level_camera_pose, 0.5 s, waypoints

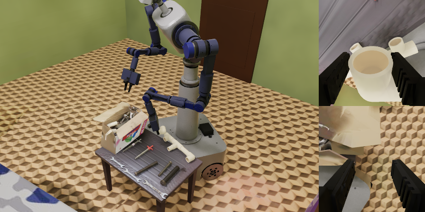R -245 1118 1854, -28 89 -35, -78 0 63, 33. L -10 1258 1530, 26 97 1, -8 1 100, 37. Base. Head 0 75. Camera 1408, 0 56 83, 100 0 0
R439780713472589465422500563033 L497815633526597501492501600037 B500500500 E500500

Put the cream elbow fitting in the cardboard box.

R439780713472589465422500563034 L464787637518598507457501590000 E500499
